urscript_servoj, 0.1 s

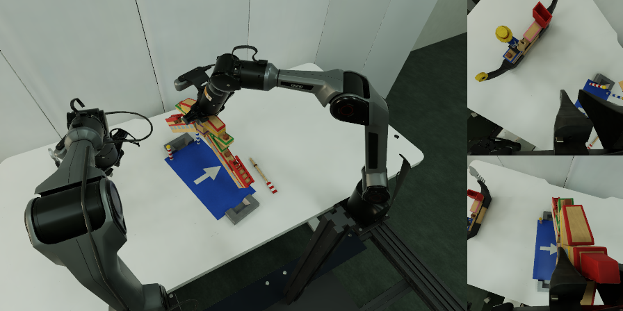R joints 47 112 -105 -18 64 34, 383 0 253, 45 12 -89, 28 -96 1, 31. L joints -7 94 -70 7 53 -52, 372 280 199, 29 5 -96, 64 -76 15, 25. Camera -179 207 804, 55 -30 -78, -48 -88 0
servoj([0.8259, 1.9537, -1.8315, -0.3197, 1.1150, 0.5943]) # right
rq_move(175) # right
servoj([-0.1273, 1.6418, -1.2221, 0.1140, 0.9293, -0.9044]) # left
rq_move(190) # left

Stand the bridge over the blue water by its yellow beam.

servoj([0.8905, 1.9451, -1.7992, -0.3870, 1.0739, 0.7353]) # right
rq_move(255) # right
